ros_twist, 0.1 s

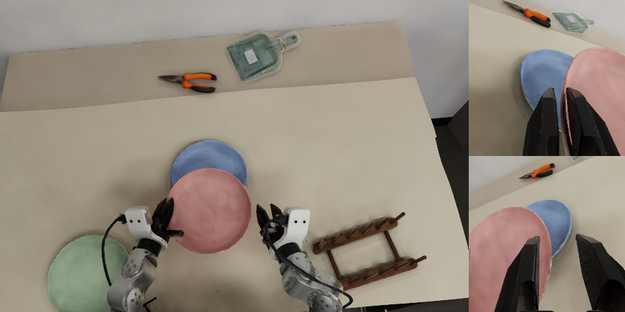R 332 -107 151, 89 29 -36, 11 -89 -44, 28. L 371 104 107, 92 -30 -27, -16 -89 43, 5. Camera 71 -33 1015, 41 -1 -91, -4 -100 0

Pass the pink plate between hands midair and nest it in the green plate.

right_twist: {linear: {x: 0.000, y: 0.000, z: 0.000}, angular: {x: 0.00, y: 0.00, z: 0.00}}
right_gripper: {position: 0.029}
left_twist: {linear: {x: -0.002, y: 0.008, z: -0.001}, angular: {x: 0.00, y: 0.04, z: 0.01}}
left_gripper: {position: 0.000}
